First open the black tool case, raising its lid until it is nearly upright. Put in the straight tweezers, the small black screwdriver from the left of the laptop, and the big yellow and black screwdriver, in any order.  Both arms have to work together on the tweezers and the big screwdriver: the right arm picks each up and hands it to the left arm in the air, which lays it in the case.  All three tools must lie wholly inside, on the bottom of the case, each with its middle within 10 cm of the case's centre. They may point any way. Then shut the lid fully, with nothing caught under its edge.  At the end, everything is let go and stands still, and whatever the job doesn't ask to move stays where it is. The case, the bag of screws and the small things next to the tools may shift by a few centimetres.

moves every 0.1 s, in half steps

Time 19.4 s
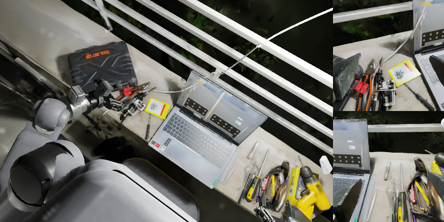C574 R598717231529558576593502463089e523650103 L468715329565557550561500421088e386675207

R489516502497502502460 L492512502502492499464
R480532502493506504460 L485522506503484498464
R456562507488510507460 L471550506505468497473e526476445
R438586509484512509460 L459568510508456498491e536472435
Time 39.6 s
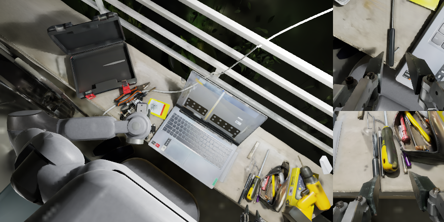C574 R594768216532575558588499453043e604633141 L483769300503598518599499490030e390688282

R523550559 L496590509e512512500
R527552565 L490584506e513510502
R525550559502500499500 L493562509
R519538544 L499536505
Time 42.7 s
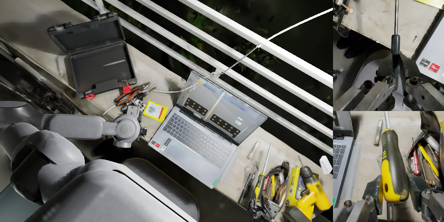C574 R595751233525575561593499464033e601624135 L474762299505598519598499480010e381672287

R420434582504454500490 L474452606520548491491
R411464594504452500490 L456476619519550493491
R412478598504454500490 L450484620518550494491
R407490603504454502490 L442488622517548497491
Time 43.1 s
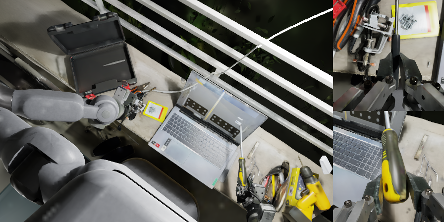C574 R577746248503575566600499497033e602627138 L468756321521594526584496445010e372643296

R408492605505456501490 L435492622513548502491
R414496606504456500490 L427496621507546505491
R414498602504456500490e519590556 L423498626504542507491
R414494606504456500490e513596562 L418498629502538511491
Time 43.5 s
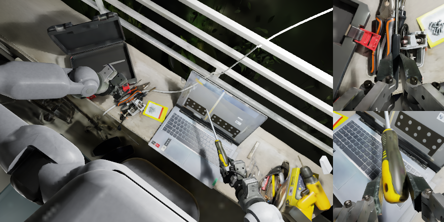C574 R560746267482575563596499529033e607641150 L455756341528594520560499420010e373625300

R413498600504458502490 L417498627498534513491
R410496604504456502490 L416500626496532514491
R416496605504456500490 L418504625496532514491
R415494608504456500490 L430528610497526511491
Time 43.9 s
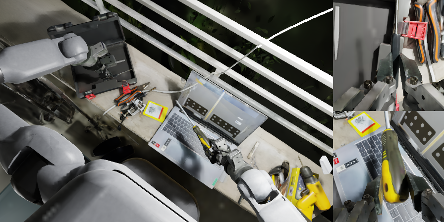C574 R542747285462575555582500557033e609657169 L439758362522597508535500406010e373635299

R414498602504456500490 L443550596498518508491e527628503
R414498602503456498490e490550641 L468576556498508504491e533612504
R414500599502456499490e480540648 L486590531
R413496604503458501490 L494588510
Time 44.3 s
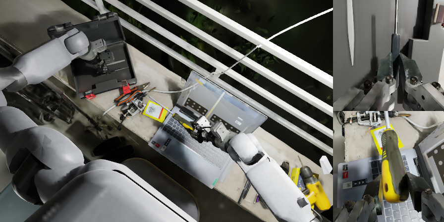C574 R524748302447574540560501580033e607665196 L434773372520598506529500404010e378655300

R416498605504458500490 L497578502
R415500601502456499490 L497548506
R416502598502456499490 L497526506
R440500579503468498490 L498510508501500502515
